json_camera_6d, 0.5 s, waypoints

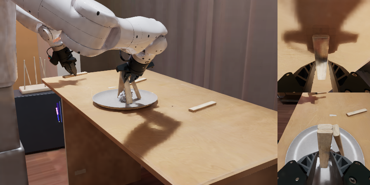R -43 -44 1175, -33 54 77, 87 -15 48, 24. L -330 -97 1552, 29 78 55, -74 -18 65, 24. Camera 370, -1 -96 -27
{"right": {"position": [-0.043, -0.044, 1.175], "rotation": [-0.371, -0.830, 0.418, 0.867, -0.147, 0.476], "gripper": 0.024}, "left": {"position": [-0.330, -0.097, 1.552], "rotation": [-0.607, 0.597, -0.525, -0.740, -0.182, 0.648], "gripper": 0.024}}

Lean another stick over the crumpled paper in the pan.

{"right": {"position": [-0.043, -0.044, 1.174], "rotation": [-0.372, -0.829, 0.417, 0.866, -0.148, 0.477], "gripper": 0.000}, "left": {"position": [-0.324, -0.121, 1.527], "rotation": [-0.416, 0.637, -0.649, -0.831, 0.023, 0.556], "gripper": 0.000}}
